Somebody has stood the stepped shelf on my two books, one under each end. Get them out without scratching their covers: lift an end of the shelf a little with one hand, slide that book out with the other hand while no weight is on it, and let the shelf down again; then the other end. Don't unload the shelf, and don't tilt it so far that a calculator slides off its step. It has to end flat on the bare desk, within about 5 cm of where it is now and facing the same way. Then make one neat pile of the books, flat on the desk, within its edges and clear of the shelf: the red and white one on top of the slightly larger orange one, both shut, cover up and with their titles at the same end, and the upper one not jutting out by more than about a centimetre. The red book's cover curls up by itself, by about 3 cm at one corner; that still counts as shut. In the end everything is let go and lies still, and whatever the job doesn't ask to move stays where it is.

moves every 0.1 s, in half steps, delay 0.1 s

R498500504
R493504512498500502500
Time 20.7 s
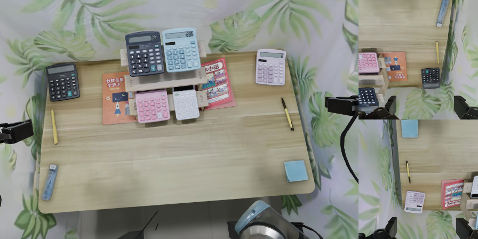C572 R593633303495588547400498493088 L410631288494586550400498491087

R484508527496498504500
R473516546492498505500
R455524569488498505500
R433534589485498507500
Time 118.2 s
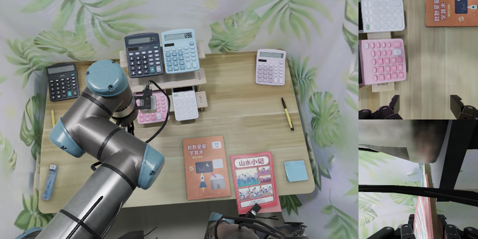C572 R568733245570500572500600500037 L463691306498600499507500400078

hold
R500500502500500500477
R500500500500500500491
hold
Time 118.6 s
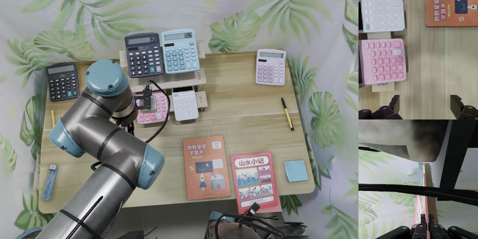C572 R568733246570500571500600500004 L463691306498600499507500400078

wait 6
R500492500
R500482500
R500474500
R500468500
R500474500
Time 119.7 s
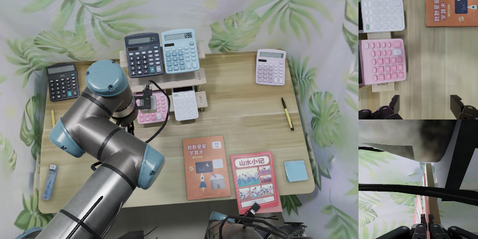C572 R568731246570500571500600500004 L463691306498600499507500400078

R500480500
R500488500
R500494500
hold
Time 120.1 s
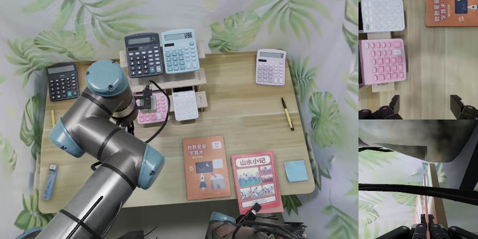C572 R568728246570500571500600500004 L463691306498600499507500400078

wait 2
R488498501
R476498500
R464500499
R456500499
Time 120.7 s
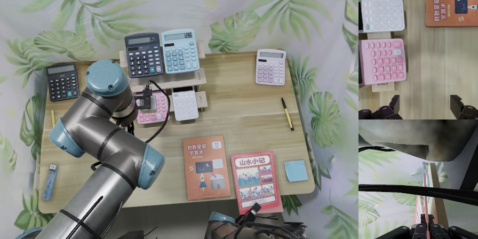C572 R567728245570500571500600500004 L463691306498600499507500400078

R452500499
R450500498
R450500498
R460502497
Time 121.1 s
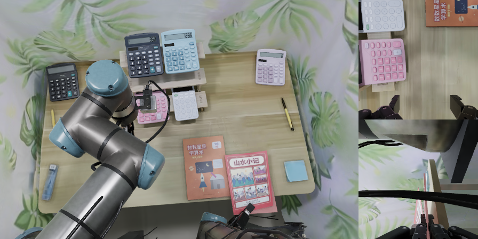C572 R562728245570500571500600500004 L463691306498600499507500400078

R460502497
R458502497
R456502499
R452500499
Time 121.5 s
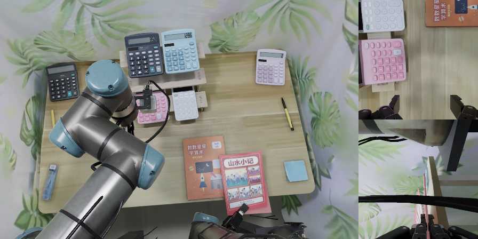C572 R557728245570500571499600500004 L463691306498600499507500400078

R452500499
R450500498
R450502496
R460502497
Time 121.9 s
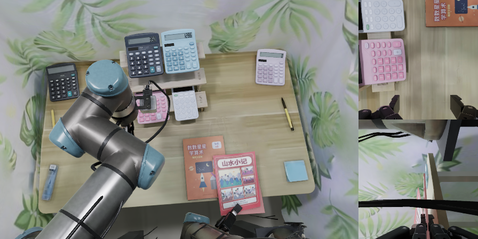C572 R551728245570500571499600500004 L463691306498600499507500400078

R460502497
R458502497
R456502499
R452502499
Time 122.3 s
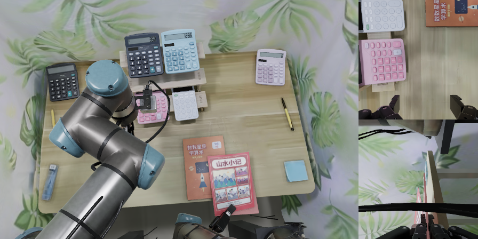C572 R546728244570500571499600500004 L463691306498600499507500400078

R450502498
R450500498
R450500498
R460500497
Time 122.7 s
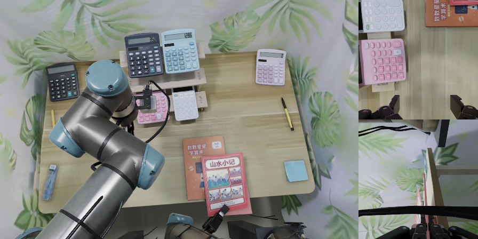C572 R540728244570500571499600500004 L463691306498600499507500400078

R460502497
R458502497
R456502499
R452502499
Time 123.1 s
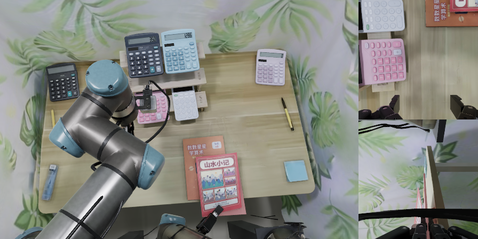C572 R535728244570500571499600500004 L463691306498600499507500400078

R452502499
R450502498
R450502496
R460502497
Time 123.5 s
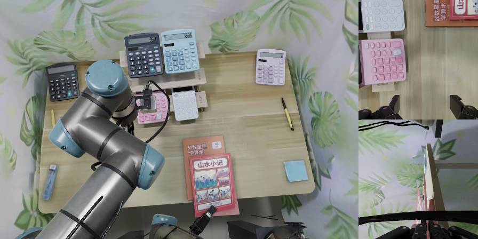C572 R529728244570500571499600500004 L463691306498600499507500400078

R472510498
R482518499
R490518499500498498518
R494514500500498498518
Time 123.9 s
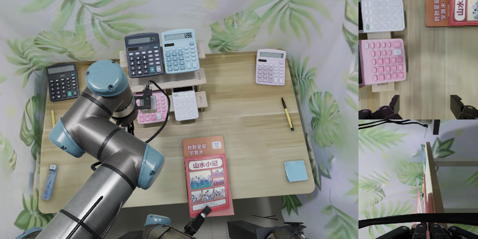C572 R526729243570500571500600500004 L463691306498600499507500400078

R498510500500498500518
R498506502500498500518
R498504502500500500506
hold
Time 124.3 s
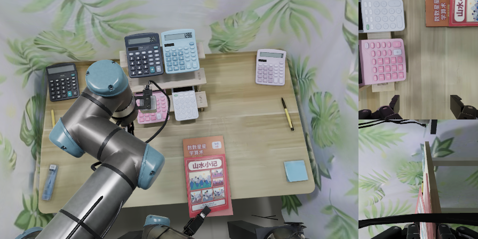C572 R525730243570500572500600500022 L463691306498600499507500400078

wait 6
R505500490
R509500483
R514500477
R514498473
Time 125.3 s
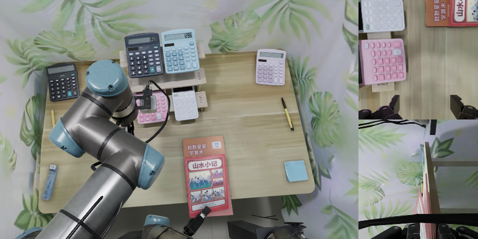C572 R525731243570500572500600500022 L463691306498600499507500400078

R514498473
R514498475
R512498477
R512498479
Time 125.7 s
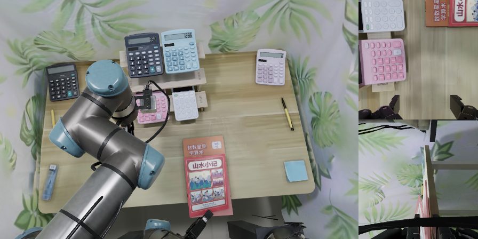C572 R527731240570500572501600500022 L463691306498600499507500400078

R509498481
R509498481
R507498482
R507498484
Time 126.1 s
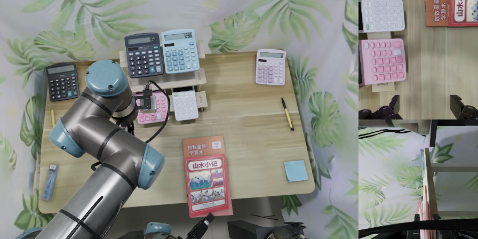C572 R529731237570500572501600500022 L463691306498600499507500400078

R507498486
R507498488
R505498488
R505498490
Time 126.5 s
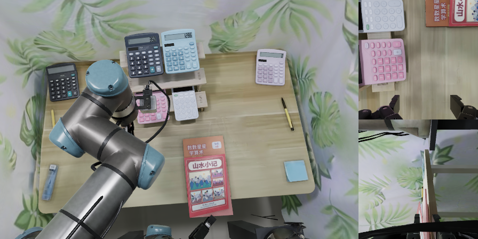C572 R529731236570500572501600500022 L463691306498600499507500400078

R505498490
R505498490
R503498490
R503498492
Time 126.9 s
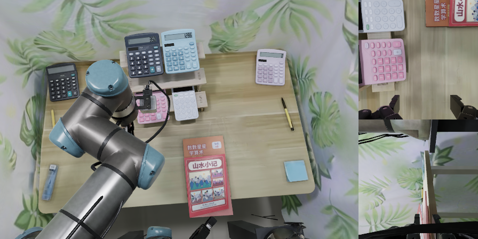C572 R530731235570500572501600500022 L463691306498600499507500400078

R503498492
R505498492
R505498492
R505498492
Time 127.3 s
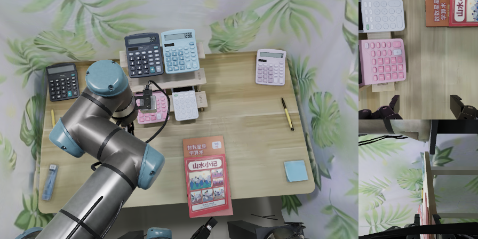C572 R530731234570500572501600500022 L463691306498600499507500400078

R505498492
R503498492
R502498494
R500498496
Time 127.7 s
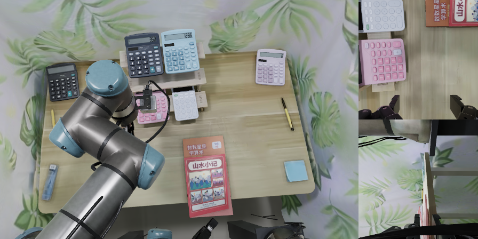C572 R531731233570500572501600500022 L463691306498600499507500400078

hold
hold
hold
R498494498500498502478
R498492500500498502478
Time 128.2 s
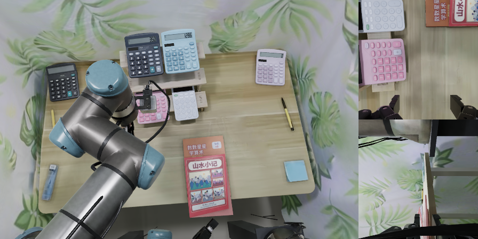C572 R531731233570500572500600500022 L463691306498600499507500400078

R497492512500498500478
R496494524
R497496536500500500493
R497498544
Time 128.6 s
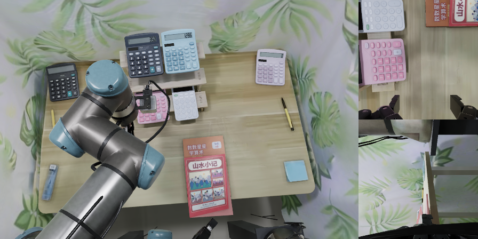C572 R531730234569500572500600500000 L463691306498600499507500400078

R497498548
R496500550
R497500540
R497500540
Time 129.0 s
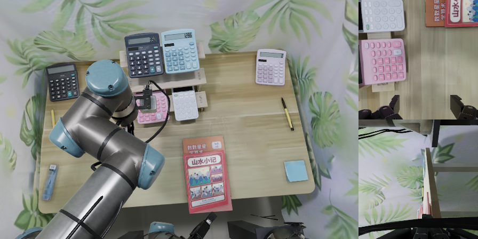C572 R530730239570500572500600500000 L463691306498600499507500400078

R497500540
R497500544
R497500548
R496500550
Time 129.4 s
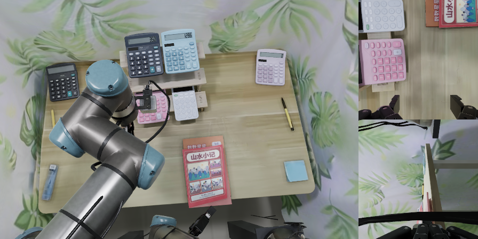C572 R530730244570500572500600500000 L463691306498600499507500400078

R496500550
R497500540
R498500528
R501500516
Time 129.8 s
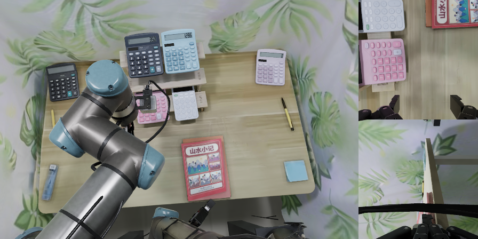C572 R529730249570500572500600500000 L463691306498600499507500400078

R500488500
R501478484
R503450464500500500540
R504424444500500500540
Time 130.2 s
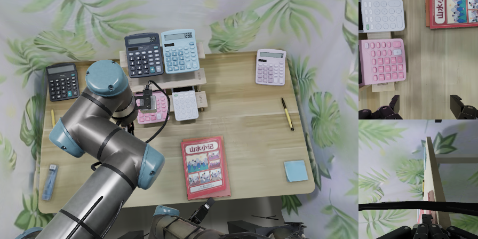C572 R529729250570500572500600500000 L463691306498600499507500400078

R506392442500500500540
R506368444500500500540
R505392460500500500540
R504422474500500500540
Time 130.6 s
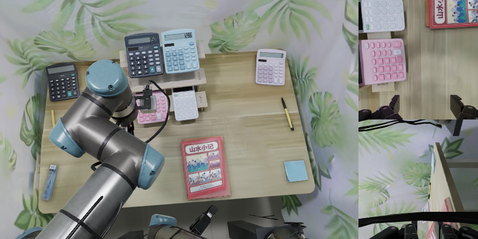C572 R530717244570500572500600500035 L463691306498600499507500400078

R503456486500500500540
R501478492500500500540
R500492496500500500535
R500500500500500500520
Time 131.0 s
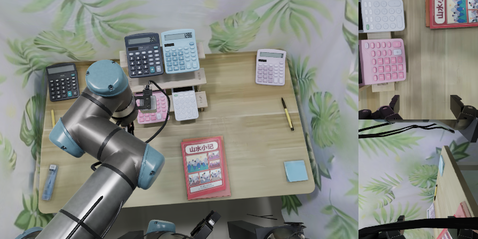C572 R530709241570500572500600500073 L463691306498600499507500400078

R498504502500500500508
R498506502500500500507
R498508502
R500508502
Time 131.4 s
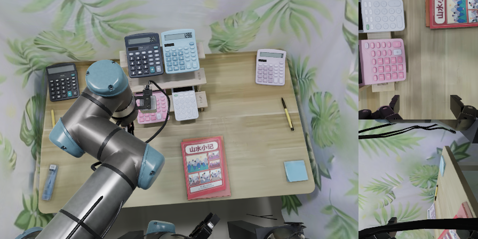C572 R530709241570500572500600500088 L463691306498600499507500400078

R500508502
R504508506500502502500
R513510517501512510500
R530512532502528522500
R547514549503548538500
R564518563506566553500
R575522576509582567500
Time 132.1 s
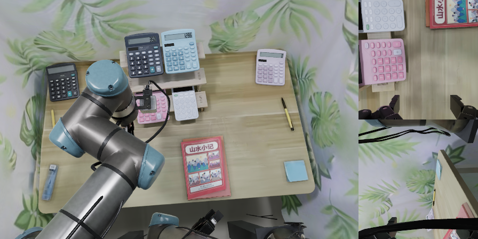C572 R533709244576506564492600501088 L463691306498600499507500400078

R582524586514594579500
R583526596522600588500
R583524604529604592500
R580520614535604593500
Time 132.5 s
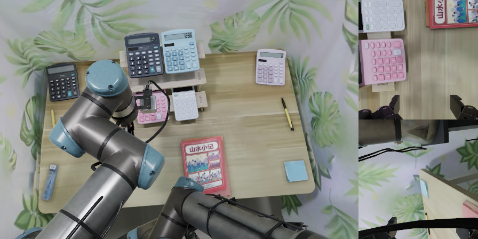C572 R543711253589530534464592515088 L463691306498600499507500400078

R578512620542600591500
R575504624546592586500
R573496624549582576500
R570488615548570564500
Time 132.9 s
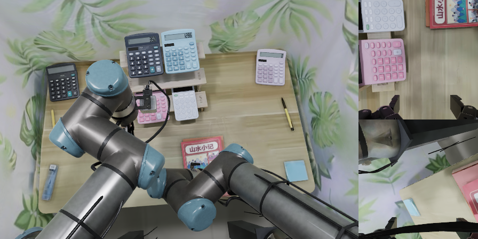C572 R552712266580560504445569547088 L463691306498600499507500400078

R563484599542558551500
R551486576533542537500
R534492551522526522500
R522498532513516511500
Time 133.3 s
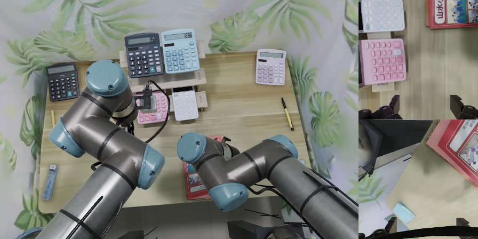C572 R559710278564577498447546572088 L463691306498600499507500400078

R513502519508508505500
R507504511
R505506508
R504506506
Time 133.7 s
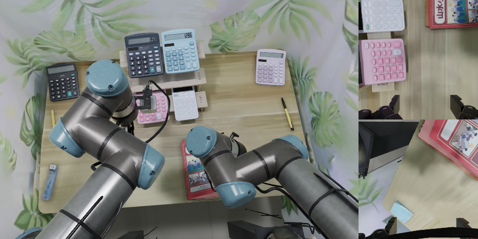C572 R561709280561580498449541576088 L463691306498600499507500400078

R504506504
R504506504
R504506504
R504516500502506504500
R503538492505520518500
R495566482509540537500
R486590475516560557500
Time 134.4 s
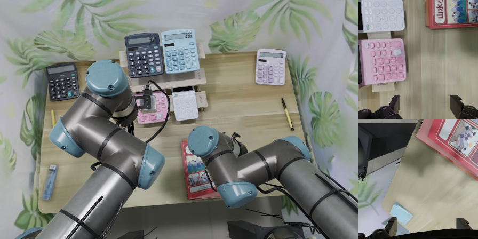C572 R561710280558581497450538578088 L463691306498600499507500400078

R472604478523576574500
R457602487530584582500
R448588500534582585500
R447566512533574577500
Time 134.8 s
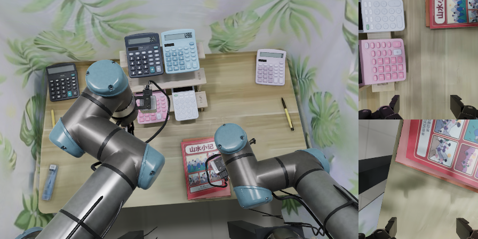C572 R558722277532594491467520592088 L463691306498600499507500400078

R457544517526556560500
R471526516519538539500
R483514511510522523500
R491508507505512510500
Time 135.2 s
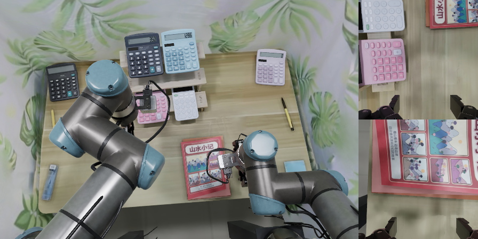C572 R553728278504600498488502599088 L463691306498600499507500400078

R498506504502506504500
R500504504
R502504502
R502504502
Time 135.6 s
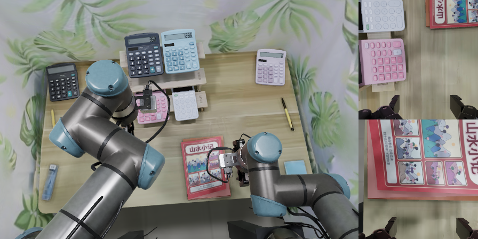C572 R552728279500600500492500600088 L463691306498600499507500400078

R502504502
R502504502
R502504502
R502504502
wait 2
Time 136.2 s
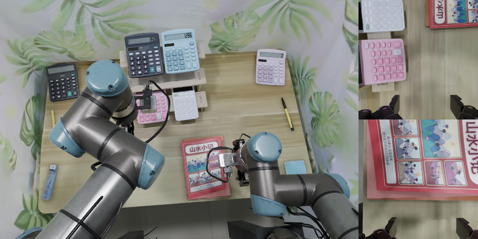C572 R552729279500600500492500600088 L463691306498600499507500400078

hold
hold
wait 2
R500500498500500500491
R500502498500500502491
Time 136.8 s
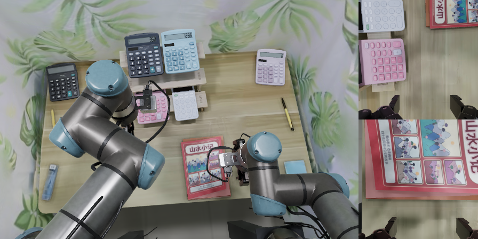C572 R552729279500600500492500600088 L463691306498600499507500400078

R500504498500500502491
R498506500
R498508500
R496508500
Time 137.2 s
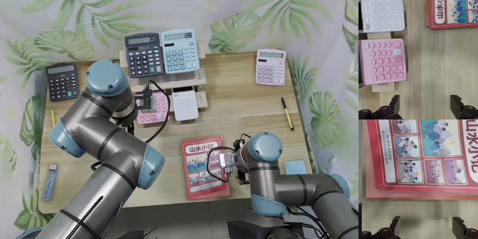C572 R552729279500600500493500600079 L463691306498600499507500400078

R498510500
R498508500
R498508500
R496508500
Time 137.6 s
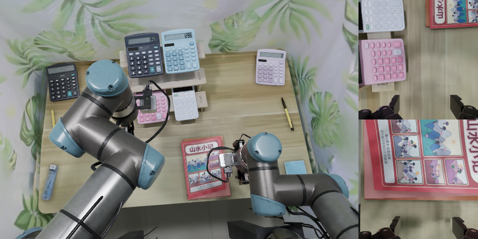C572 R552730279500600500493500600079 L463691306498600499507500400078

R496508500
R496510500
R496510498
R496510498
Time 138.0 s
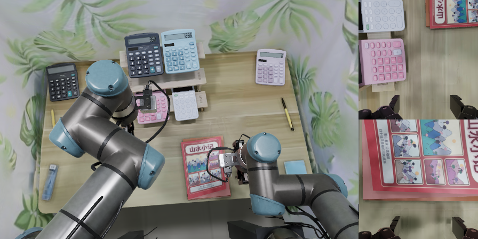C572 R552731279500600500493500600079 L463691306498600499507500400078

R496508498
R496506500
R496506500
R496508500
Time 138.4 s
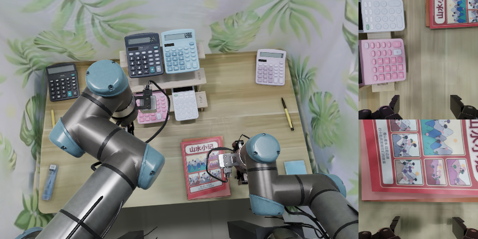C572 R552732279500600500493500600079 L463691306498600499507500400078

R496508500
R496508498
R496508498
R496508498
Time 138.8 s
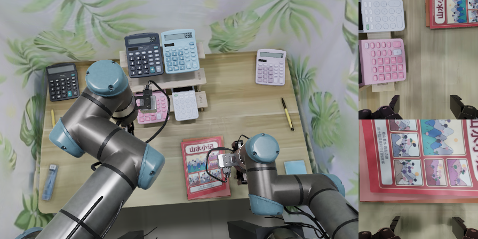C572 R551733279500600500493500600079 L463691306498600499507500400078

R496508500
R496508500
R496508500
R496510500
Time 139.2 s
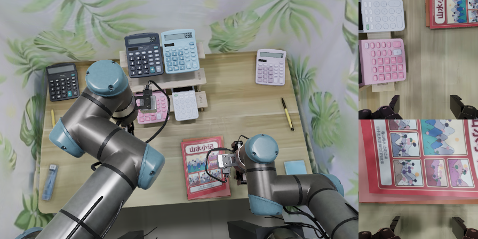C572 R551734279500600500493500600079 L463691306498600499507500400078

R496510500
R498508498
R498506498
hold
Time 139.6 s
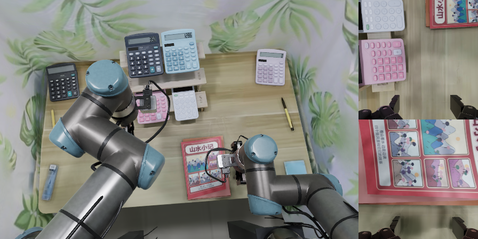C572 R551735279500600500493500600079 L463691306498600499507500400078

hold
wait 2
R486500499
R474500498
R464500497
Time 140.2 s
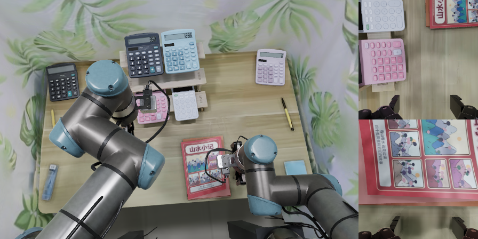C572 R551736279500600499492501600079 L463691306498600499507500400078

R456498499
R466498500
R476498500
R496478502
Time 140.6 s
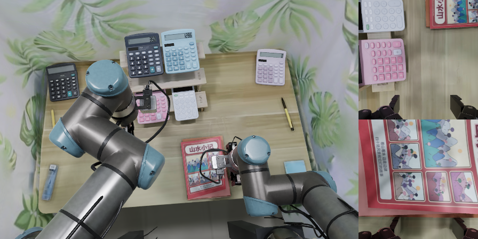C572 R546736278500600499492501600079 L463691306498600499507500400078

R512456503
R524418504
R532384504
R536360505
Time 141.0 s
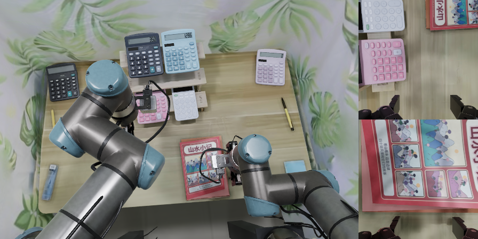C572 R547731278500600499492501600079 L463691306498600499507500400078

R540346503
R530378502
R522414500
R512450499
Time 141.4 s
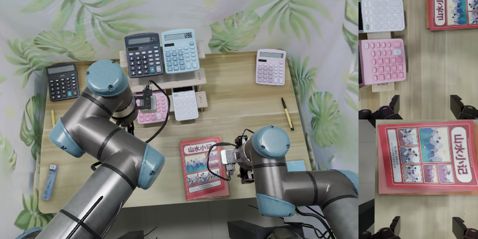C572 R551715279500600499492501600079 L463691306498600499507500400078

R506474500
R504486500
R502492502
R502494502
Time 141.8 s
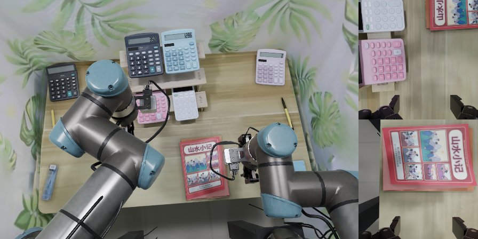C572 R552711279500600499492501600079 L463691306498600499507500400078

R502496502
hold
hold
hold
